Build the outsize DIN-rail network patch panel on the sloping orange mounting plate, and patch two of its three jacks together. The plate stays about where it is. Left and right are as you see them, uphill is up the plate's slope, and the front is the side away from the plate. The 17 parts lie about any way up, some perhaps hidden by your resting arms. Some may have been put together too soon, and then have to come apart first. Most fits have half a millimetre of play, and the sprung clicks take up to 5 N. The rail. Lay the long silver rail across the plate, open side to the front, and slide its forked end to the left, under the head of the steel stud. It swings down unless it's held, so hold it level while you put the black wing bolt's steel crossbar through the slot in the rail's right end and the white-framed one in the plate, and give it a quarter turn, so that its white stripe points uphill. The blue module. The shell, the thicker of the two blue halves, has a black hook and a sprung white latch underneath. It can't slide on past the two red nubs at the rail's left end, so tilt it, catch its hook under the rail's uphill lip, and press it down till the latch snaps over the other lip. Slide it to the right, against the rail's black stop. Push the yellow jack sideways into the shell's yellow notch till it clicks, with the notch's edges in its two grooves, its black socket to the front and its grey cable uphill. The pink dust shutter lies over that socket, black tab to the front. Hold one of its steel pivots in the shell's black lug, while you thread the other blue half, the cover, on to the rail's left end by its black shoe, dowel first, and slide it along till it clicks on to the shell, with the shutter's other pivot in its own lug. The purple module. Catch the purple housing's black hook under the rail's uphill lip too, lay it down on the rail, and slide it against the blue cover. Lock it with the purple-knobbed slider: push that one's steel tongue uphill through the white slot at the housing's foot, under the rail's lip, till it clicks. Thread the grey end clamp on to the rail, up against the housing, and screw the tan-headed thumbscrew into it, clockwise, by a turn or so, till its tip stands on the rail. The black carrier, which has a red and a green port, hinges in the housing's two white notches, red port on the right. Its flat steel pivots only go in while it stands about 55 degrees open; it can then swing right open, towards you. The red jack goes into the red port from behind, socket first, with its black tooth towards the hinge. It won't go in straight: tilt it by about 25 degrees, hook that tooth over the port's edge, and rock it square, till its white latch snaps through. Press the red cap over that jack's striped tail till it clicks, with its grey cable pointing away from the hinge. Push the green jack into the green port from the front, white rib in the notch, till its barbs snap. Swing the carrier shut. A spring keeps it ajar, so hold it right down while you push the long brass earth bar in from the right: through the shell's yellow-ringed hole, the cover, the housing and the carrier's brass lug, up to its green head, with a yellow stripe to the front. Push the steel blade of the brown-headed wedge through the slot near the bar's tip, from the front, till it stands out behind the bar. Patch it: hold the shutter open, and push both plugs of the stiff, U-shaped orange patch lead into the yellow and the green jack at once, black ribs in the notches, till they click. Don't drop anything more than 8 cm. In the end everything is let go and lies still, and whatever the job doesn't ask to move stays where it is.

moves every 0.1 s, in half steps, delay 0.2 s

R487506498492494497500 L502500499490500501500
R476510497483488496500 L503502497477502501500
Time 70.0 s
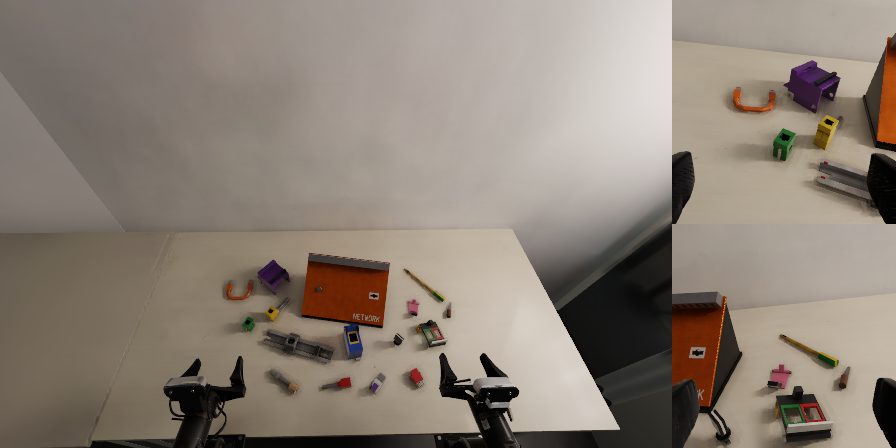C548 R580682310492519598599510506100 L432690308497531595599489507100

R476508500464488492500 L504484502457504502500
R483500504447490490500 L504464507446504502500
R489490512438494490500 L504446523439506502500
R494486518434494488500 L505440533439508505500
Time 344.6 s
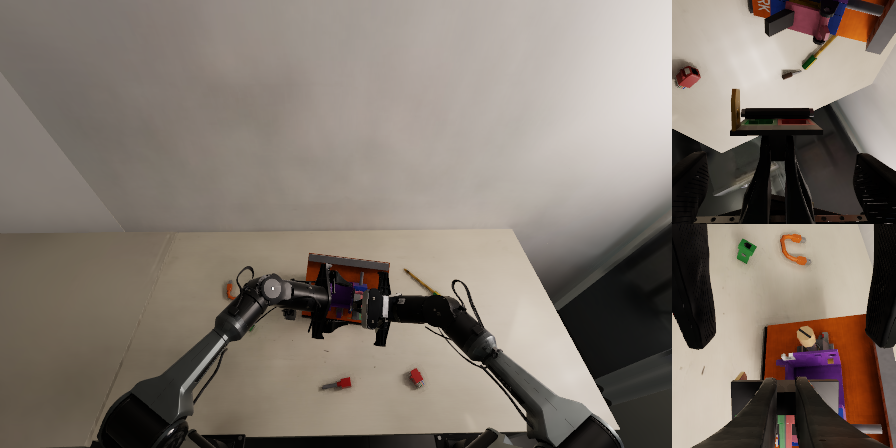C548 R516670334432565535508459591012 L510664332575564519510461592084

hold
hold
hold
L505506503
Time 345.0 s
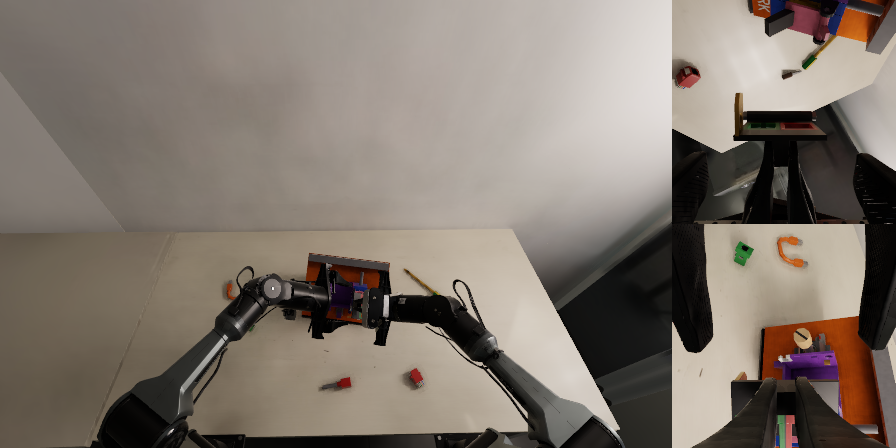C548 R515669334432564535509459591012 L510664332575564519510461592084

L511514504498498501500
L524522506
L531528508
L532528510
L529524509
L525518508
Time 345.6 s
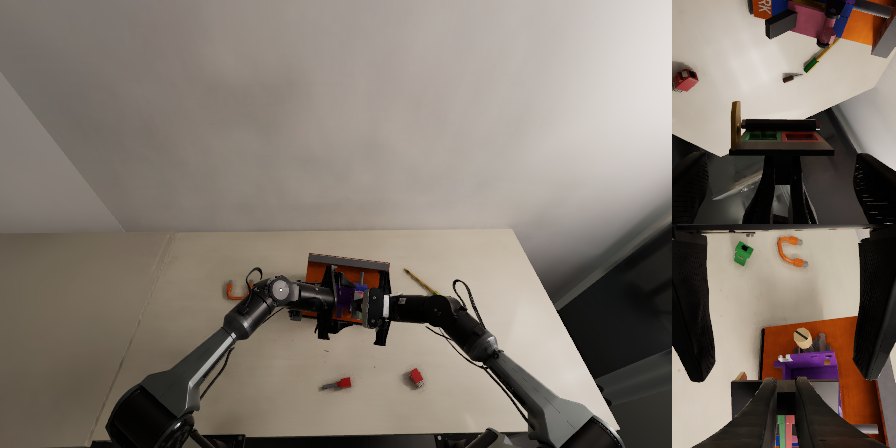C548 R516669334432564535508459591012 L514668333574565519510462592084

L517508504
L515504503
L515504503
L517506504
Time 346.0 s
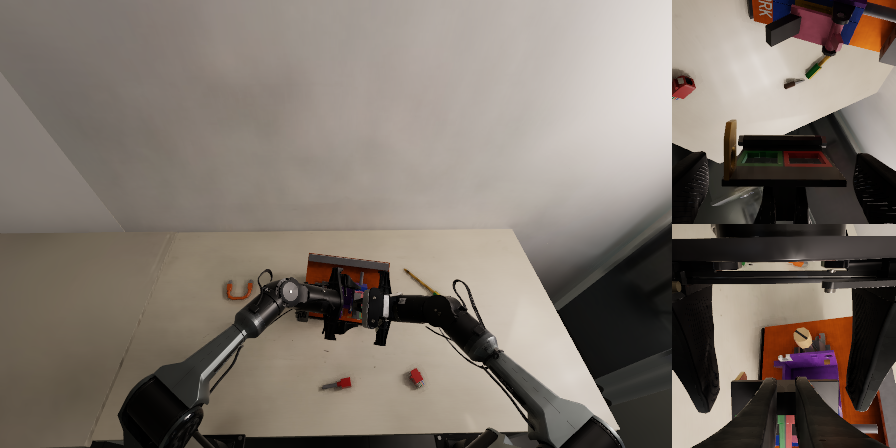C548 R516669334432564535508459591012 L517672334573566519510462592084

L518506503
L518506503
L514502501
L508500501
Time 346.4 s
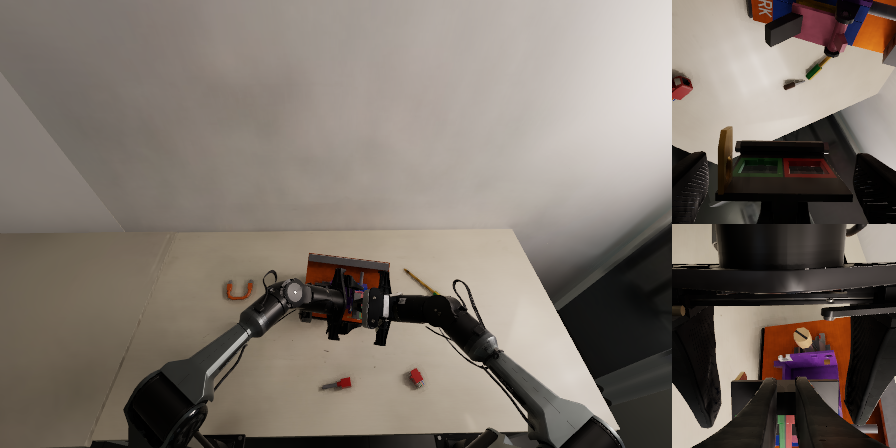C548 R516669334432564535508459591012 L518673335573566519509463592084

L506496500
L504496499
L504496499
L504496499
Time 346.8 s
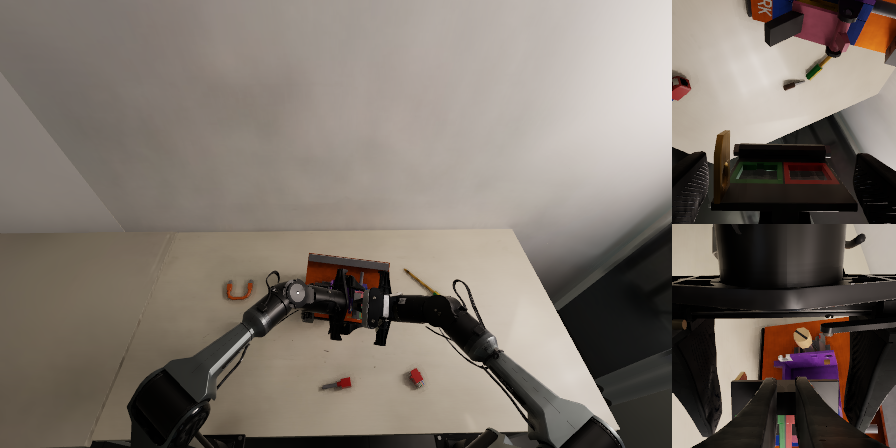C548 R516669334432564535508459591012 L520674335573566519509463592084

L504496499
hold
hold
hold
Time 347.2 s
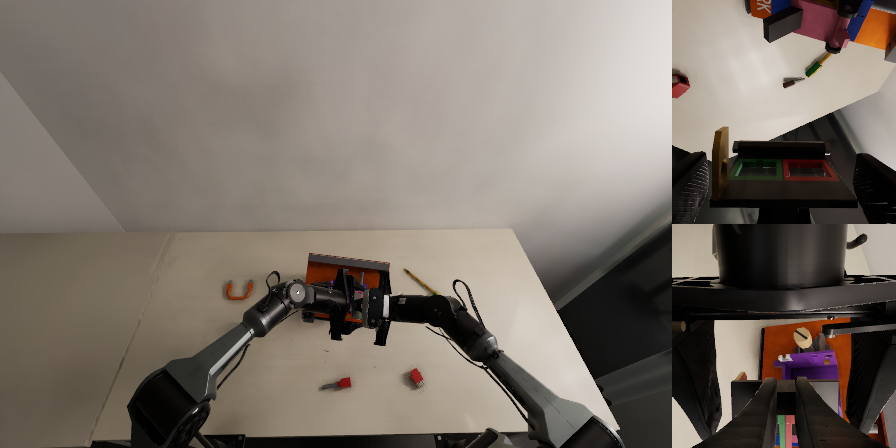C548 R516669334432564535508459591012 L520674335574565519509462592084

hold
L500500500500500500460
L498500501500500500460
L498500501500500500460
L498500501500500500460
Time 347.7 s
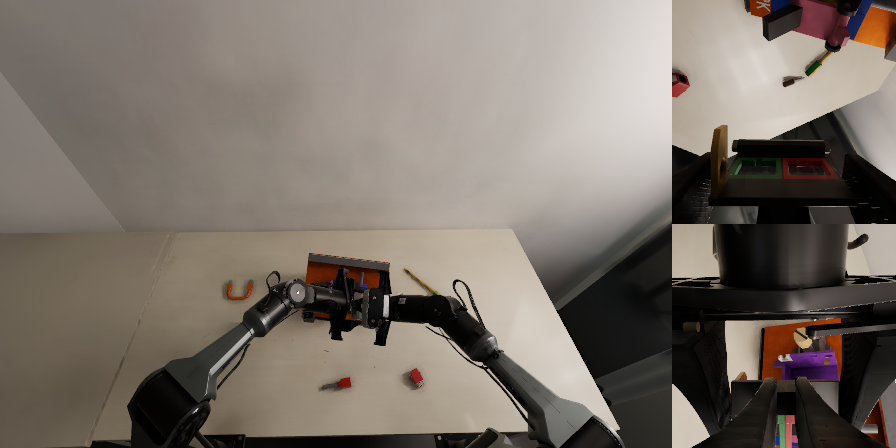C548 R516669334432564535508459591012 L520674335574565519509462592067

L500500500500500500460
L500500500500500500460
hold
hold
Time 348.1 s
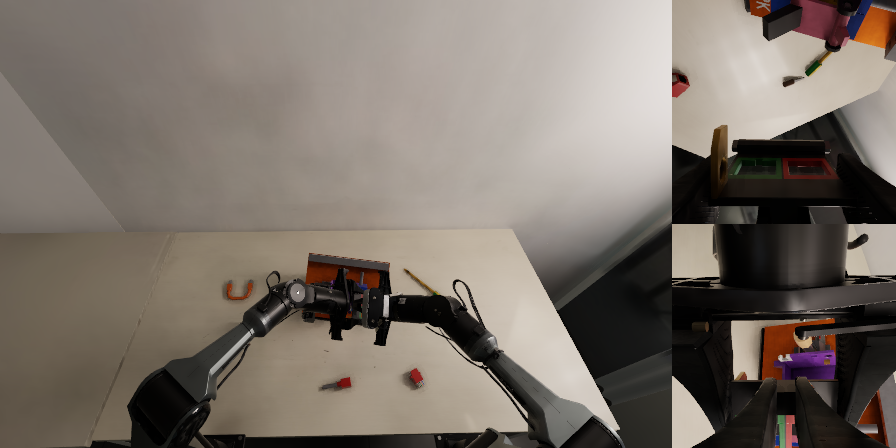C548 R516669334432564536508459591012 L520674335574565519509462592063

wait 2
R500500500500500500514
R500500500500500500514
R513488494500500500511
R528478487
R538470480
R539468477
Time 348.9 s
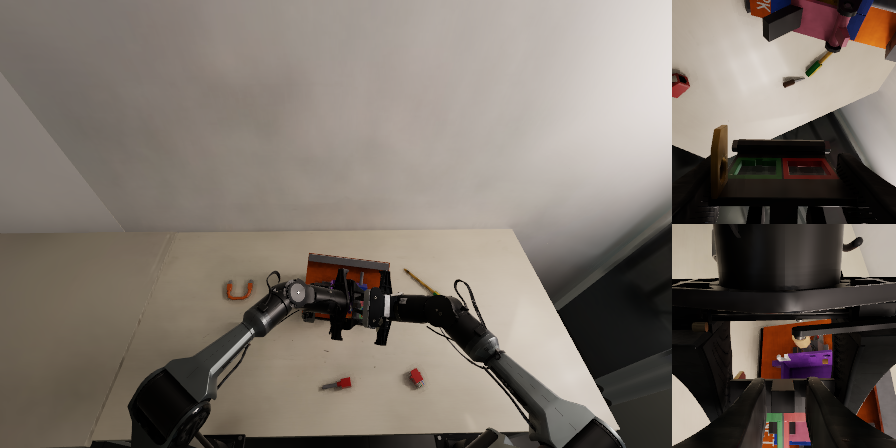C548 R517668334432564536509458590024 L520674335574565519509462592063

R525482483
R514494488
R505504493
R502506496
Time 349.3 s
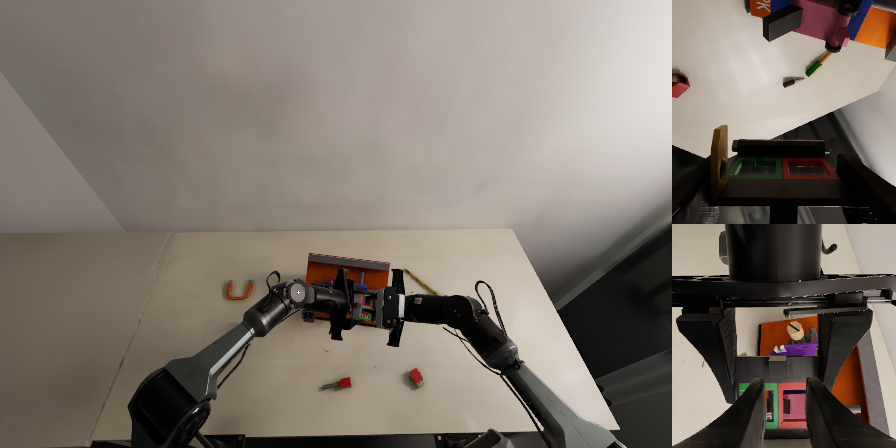C548 R522662331432563537509458590024 L520674335574565519509462592063

R500506497
R500506497
R500504497
R502504499
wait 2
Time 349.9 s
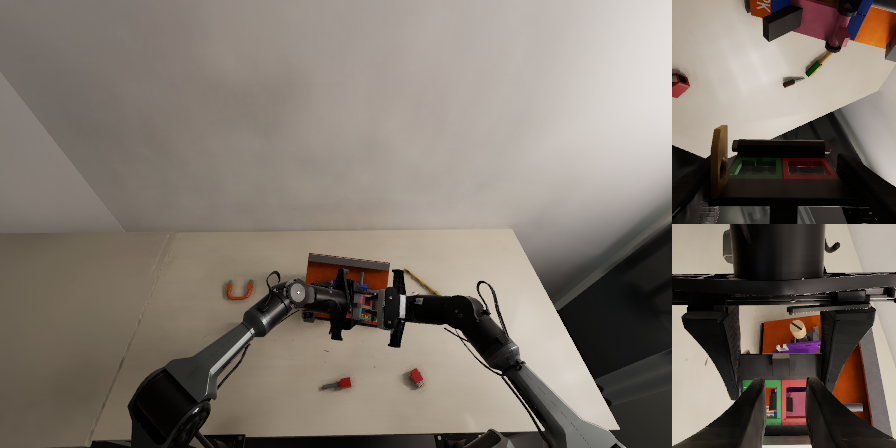C548 R522662331432564536509458590024 L520674335574565519509462592063

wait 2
R504502499491508505500 L483486499
R507504499481516511500 L468470496
R519506497461534523508 L438444482500504500490
R526506496444548533508 L409422470503506503490
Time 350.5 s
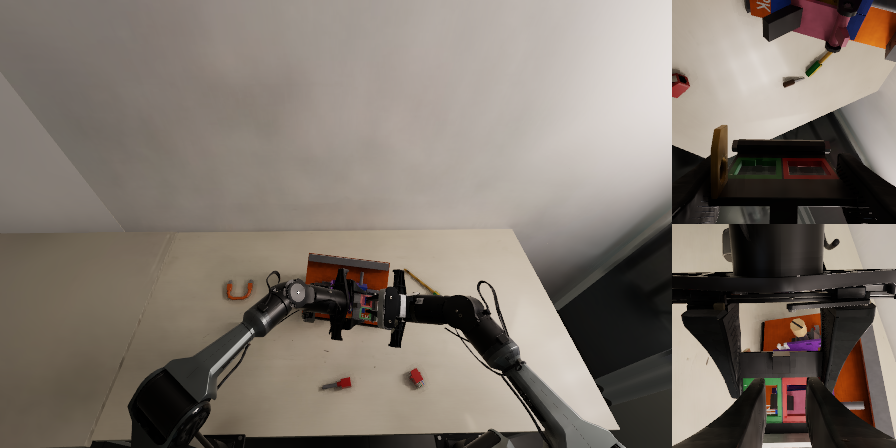C548 R523662331432564536511460591024 L520673335574565519509462592063

R529504494433558542509 L416450467511518519490
R530502492428562546506 L433484468520528533490
R529502491427562547509 L460536481530542551490
R529500491427562547506 L478564493538554562490
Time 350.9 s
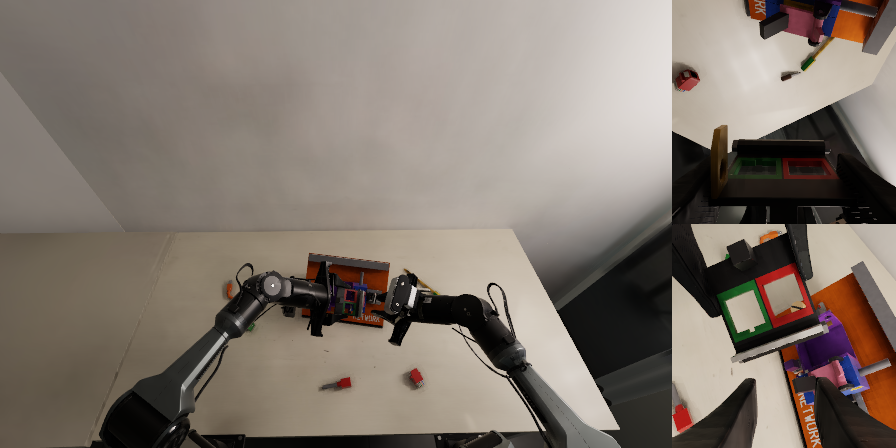C548 R527664331432564536539491591035 L509664332573566518514460590063

R526498491427562547509 L490576503543564569490
R525496492428560548506 L492584509543568571490
R522508492428560551510 L489580518543568571490
R520518493429558553507 L488572523543568571490
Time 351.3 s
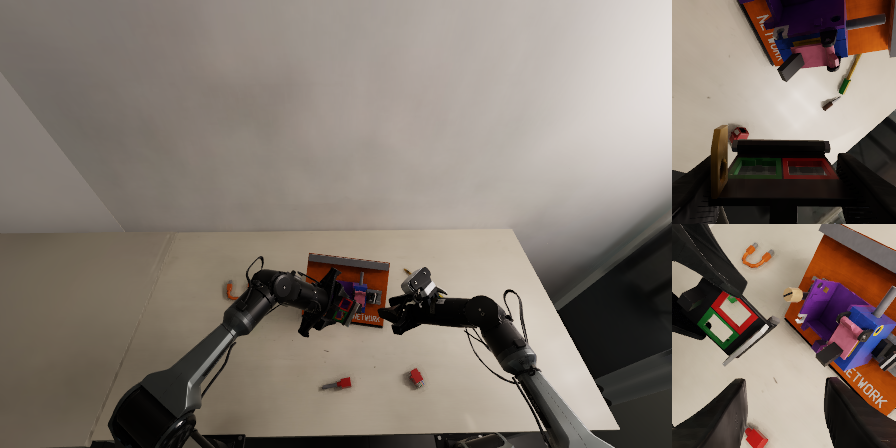C548 R533664330430561536566536566047 L505671332555582516550452572063

R520534496428558554512 L491562529543568571490
R520546499429558556509 L490554532543570571490
R524550500432558556511 L493544535541568570490
R525552502435560556507 L497538539541566570490
